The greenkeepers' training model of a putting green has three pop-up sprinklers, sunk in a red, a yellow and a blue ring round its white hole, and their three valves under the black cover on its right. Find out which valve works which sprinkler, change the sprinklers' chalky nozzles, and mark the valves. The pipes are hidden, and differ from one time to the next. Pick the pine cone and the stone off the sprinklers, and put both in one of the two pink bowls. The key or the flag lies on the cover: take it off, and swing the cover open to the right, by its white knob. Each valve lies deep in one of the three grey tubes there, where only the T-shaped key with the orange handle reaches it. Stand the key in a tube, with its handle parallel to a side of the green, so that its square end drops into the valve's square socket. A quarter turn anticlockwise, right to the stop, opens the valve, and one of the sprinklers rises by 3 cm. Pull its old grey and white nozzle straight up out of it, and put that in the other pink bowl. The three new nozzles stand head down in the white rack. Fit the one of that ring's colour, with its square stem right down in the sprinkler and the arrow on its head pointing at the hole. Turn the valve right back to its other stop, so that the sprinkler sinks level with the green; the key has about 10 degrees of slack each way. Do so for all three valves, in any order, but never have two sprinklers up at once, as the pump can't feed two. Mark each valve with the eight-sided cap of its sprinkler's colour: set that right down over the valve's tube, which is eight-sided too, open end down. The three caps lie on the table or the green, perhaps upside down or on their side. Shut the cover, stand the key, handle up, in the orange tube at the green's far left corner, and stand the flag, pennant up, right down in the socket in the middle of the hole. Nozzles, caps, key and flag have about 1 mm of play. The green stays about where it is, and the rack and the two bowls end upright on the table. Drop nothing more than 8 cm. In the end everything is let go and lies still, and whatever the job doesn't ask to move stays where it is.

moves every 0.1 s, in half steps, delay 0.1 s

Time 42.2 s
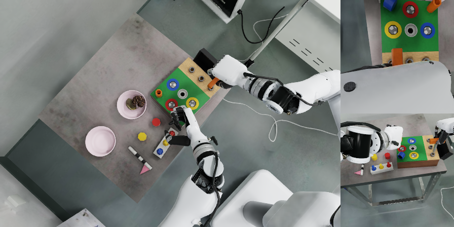C582 R539708309463592486432483571016e631691299 L498703267423563505538540583024e493667177

R499516499
R499516499
R500514500
R500512500
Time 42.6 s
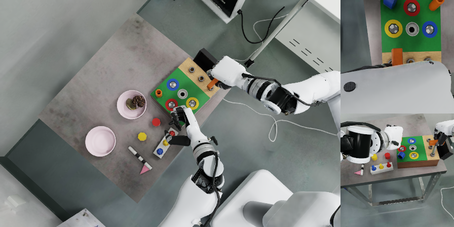C582 R539711309463592485432484571016e631693299 L498703267423563505538540583024e493667177

R500512500
R500512500e496522493
R500512500e496524493
R499520496
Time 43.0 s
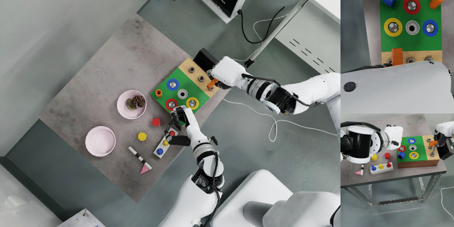C582 R539713310463592486432484571016e632695298 L498703267423563505538540583024e493667177

R499516496
R499514499
R499514499
R499512499
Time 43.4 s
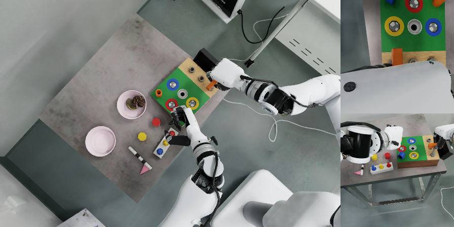C582 R539716310463592485432484571016e632698298 L498703267423563505538540583024e493667177

R500506500
Re496512496
Re496510496
R500506497
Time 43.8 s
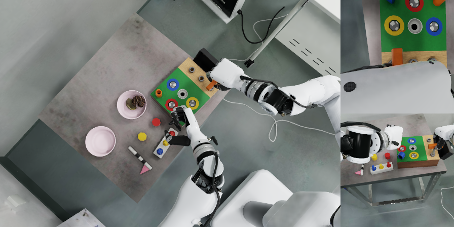C582 R539716310463592485432484571016e632699297 L498703267423563505538540583024e493667177

hold
hold
R499502499500494500490
R500502500500490500490
R503502500500478500490
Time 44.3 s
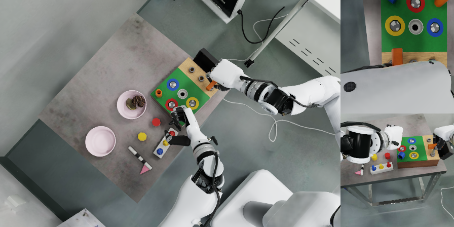C582 R539717309463592485430483569016e633700297 L498703267423563505538540583024e493667177

R503502500500470500490
R506504503501464499490
R506504503501458499490
R506504506500456500490
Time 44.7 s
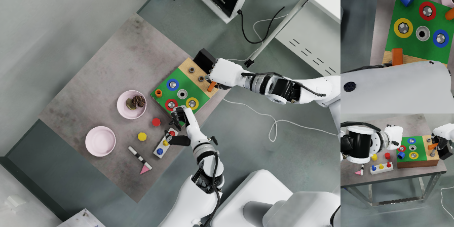C582 R539716309468592477415483549016e639701297 L498703267423563505538540583024e493667177

R507504507500456500490
R507502507500458500490
R504502507500458500490
R503500508500462500490
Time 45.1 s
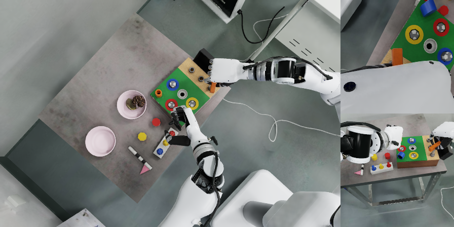C582 R539716309477592468403482518016e643699297 L498703267423563505538540583024e493667177

R501500507499468499490
R500500506500478497490
R500500506501486499490
R500500506500494500490
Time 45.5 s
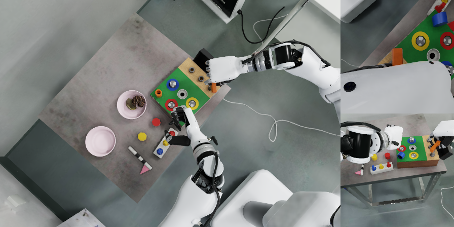C582 R539716309485592463402482496016e641697298 L498703267423563505538540583024e493667177

R500500506
hold
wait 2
R500498503500500500525
R501496501500500500525
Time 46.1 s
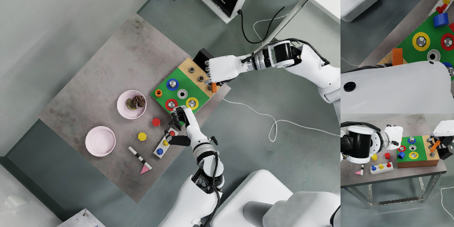C582 R539717309486592463402482495017e640696298 L498703267423563505538540583024e493667177

R500494500500500500517
R499494499501500501505
R499498499514500500500
R500504497527502499500
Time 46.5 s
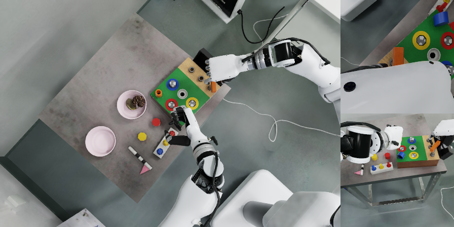C582 R540716310486593465402483495032e640696299 L498703267423563505538540583024e493667177

R500502492547504499500
R500502492564506496500
R500500486569506496500
R499498487571506497500
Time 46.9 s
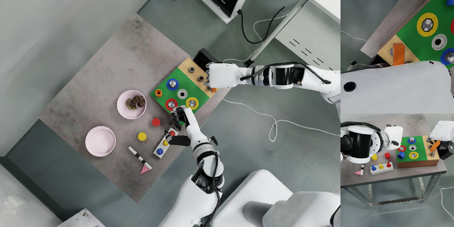C582 R540716311488599505401488495032e642697298 L498703267423563505538540583024e493667177

R497500483571504497500
R496500482568504497500
R494500480548502497500
R493502482530500499500
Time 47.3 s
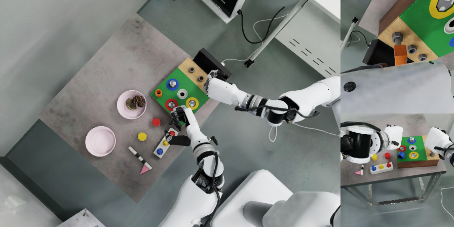C582 R540716311493583555400494496032e639701297 L498703267423563505538540583024e493667177

R494502489514500500466
R497508489501498499466
R499504493500498500488
R497502494500498500488
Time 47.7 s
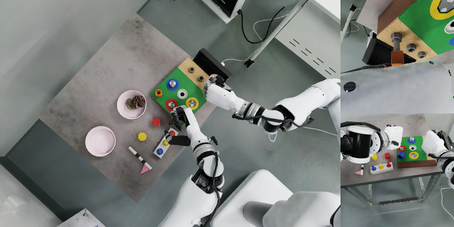C582 R540716310494577563400495497016e637703296 L498703267423563505538540583024e493667177

R499504496499498501488
R499502496
R500502494
R499504493
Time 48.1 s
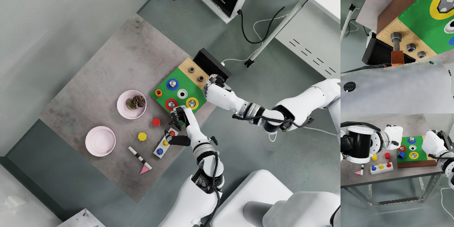C582 R540716310493577563400494496016e637703296 L498703267423563505538540583025e493667177

R499504493
R499502496
R499502496
R500502494
R499504493
R497504494
R499502496
R500502494
R500502494
R497502494
R497502494
R499502496
R500504494
R500504494
R499502496
R497502494
R497502494
R500502494
R500504494
R499502496499494499490
R499502496499488499490
R500500500499478499490
R501500501500470500490
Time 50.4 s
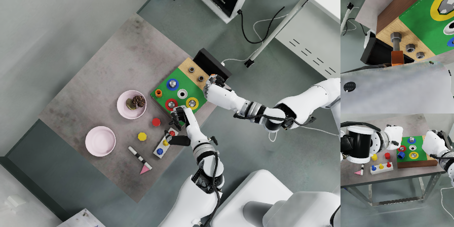C582 R539716310489577563401494490016e640702297 L498703267423563505538540583025e493667177

R504500504500464500490
R507500507500460500490
R508500508500460500490
R508500508500460500490
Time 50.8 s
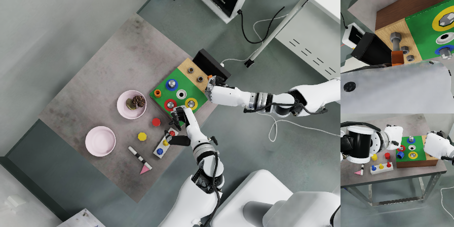C582 R538716309471577557408494462016e653696297 L498703267423563505538540583025e493667177

R508500508500460500490
R508500508499460499490
R506498508500462497490
R504498507501464499490
